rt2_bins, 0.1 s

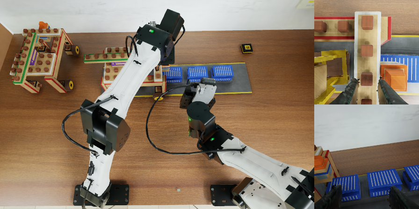R 363 -90 199, 98 -6 -21, -8 -99 -13, 48. L 478 39 186, 44 4 -90, 3 -100 -3, 22. Camera 60 36 785, 36 1 -93, 0 -100 -1

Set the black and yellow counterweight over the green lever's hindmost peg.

0 128 128 128 128 128 128 124 128 128 128 128 128 128 198
